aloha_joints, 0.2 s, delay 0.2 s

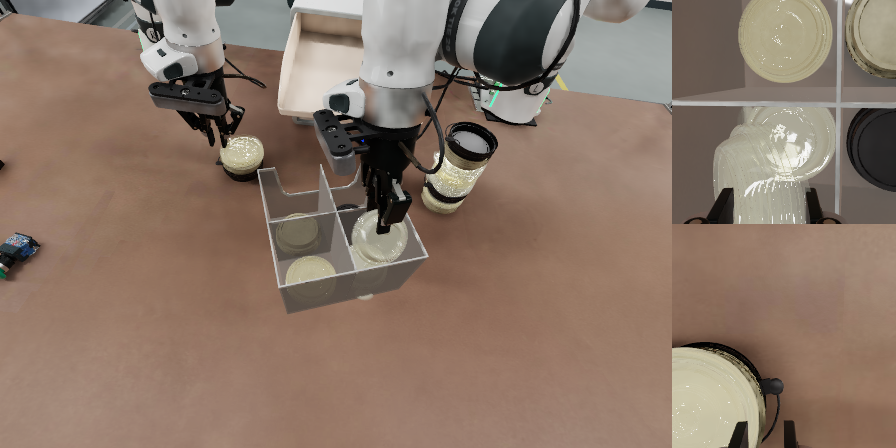R joints 1 7 33 -144 -10 150 40, 385 -263 73, 1 -2 -100, 3 -100 2, 24. L joints -38 39 -4 -81 18 125 21, 606 84 150, 20 9 -98, -92 -33 -22, 45. Camera 932 5 567, -59 2 -81, -9 99 9
[-0.655, 0.680, -0.073, -1.419, 0.318, 2.174, 0.366, 0.51, 0.010, 0.127, 0.577, -2.511, -0.166, 2.619, 0.703, 0.27]

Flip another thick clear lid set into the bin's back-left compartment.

[-0.647, 0.712, -0.077, -1.388, 0.307, 2.190, 0.371, 0.14, 0.012, 0.177, 0.571, -2.478, -0.189, 2.629, 0.734, 0.24]
